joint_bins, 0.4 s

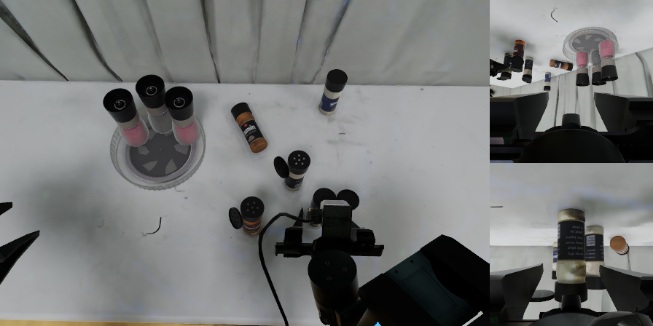R joints 31 123 22 72 28 15, 360 -127 76, 90 0 -43, 0 100 0, 69. L joints 40 77 49 -46 54 71, 283 306 247, 64 -51 -57, 62 78 -1, 59. Camera 149 1 719, 44 2 -90, 3 -100 -1

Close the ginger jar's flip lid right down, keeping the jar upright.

123 136 136 129 124 126 210 128 128 128 128 128 128 182
